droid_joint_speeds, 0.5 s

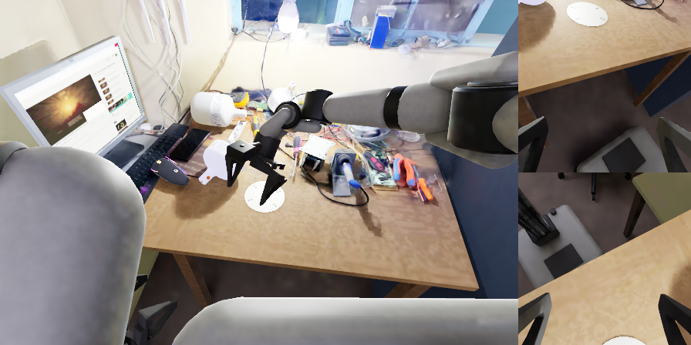R joints -67 7 -80 -54 24 -26 -78, 437 93 170, -53 38 -76, 58 81 -1, 89. L joints -21 107 -94 -120 42 -48 -6, 227 249 137, 66 -57 -49, -55 -81 21, 90. Torso joints 652. Base. Camera 64 61 617, 70 1 -72, 1 -100 0

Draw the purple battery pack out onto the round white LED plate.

[0.00, 0.00, 0.00, 0.00, 0.00, 0.00, 0.00, 0.01, 0.00, 0.00, 0.00, 0.00, 0.00, 0.00, 0.00, 0.01, 0.000, 0.051, 0.003, -0.002]
